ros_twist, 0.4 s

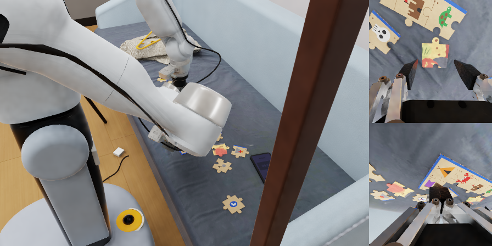R 416 68 35, 41 23 -88, -50 87 -1, 0. L 462 257 29, 1 0 -100, -47 88 -1, 66. Camera 81 -682 823, 30 70 -64, 92 -40 -1

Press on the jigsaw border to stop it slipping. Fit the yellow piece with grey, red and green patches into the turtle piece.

right_twist: {linear: {x: -0.030, y: 0.013, z: -0.018}, angular: {x: 0.00, y: -0.02, z: -0.06}}
right_gripper: {position: 0.000}
left_twist: {linear: {x: 0.000, y: 0.000, z: 0.000}, angular: {x: 0.00, y: 0.00, z: 0.00}}
left_gripper: {position: 0.066}
